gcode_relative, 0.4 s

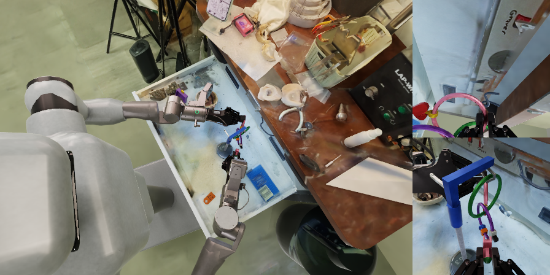R 395 32 141, 49 74 -47, 83 -55 0, 11. L 462 146 173, 90 -44 -4, 15 24 96, 6. Camera 244 -56 924, 8 23 -97, 94 -34 0

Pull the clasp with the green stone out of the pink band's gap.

T1 G91 G1 X0.0 Y0.0 Z0.0 A0.0 B0.0 C0.0 S0.0
T2 G91 G1 X-5.1 Y-7.6 Z-0.3 A0.0 B0.0 C0.0 S0.0
